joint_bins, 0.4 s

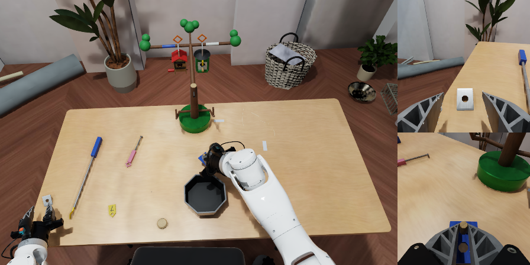R joints -68 -74 60 -84 9 43 21, 536 -24 63, 57 50 -66, 67 -74 1, 8. L joints 124 -67 -117 -93 -33 -1 -7, 355 513 43, 91 27 -32, 29 -96 1, 45. Camera 5 -15 974, 57 1 -82, 1 -100 -1

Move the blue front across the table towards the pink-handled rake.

138 123 111 137 124 118 142 0 128 128 128 128 128 128 128 142
